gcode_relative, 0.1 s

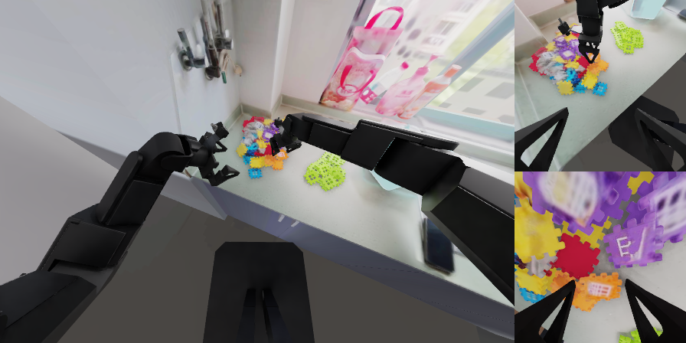R 621 -84 19, 0 17 -99, 37 -91 -16, 74. L 470 108 163, 34 -63 -70, -89 -47 -1, 99. Base. Camera 218 23 531, 51 0 -86, 1 -100 1

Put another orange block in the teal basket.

T1 G91 G1 X0.0 Y0.0 Z0.0 A0.0 B0.0 C0.0 S67.8
